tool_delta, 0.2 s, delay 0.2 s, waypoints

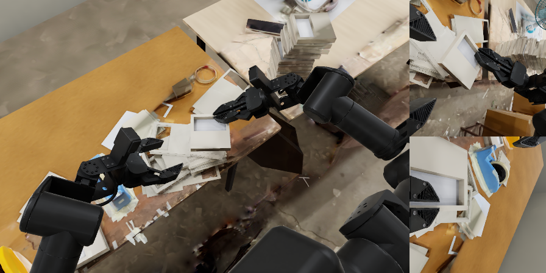R 41 800 518, -83 55 -2, -2 1 100, 10. L -86 731 347, 65 55 52, 63 -1 -77, 84. Camera 948, 0 88 48, 100 0 0

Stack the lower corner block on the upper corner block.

R559473548539501473490 L514496509494500505501
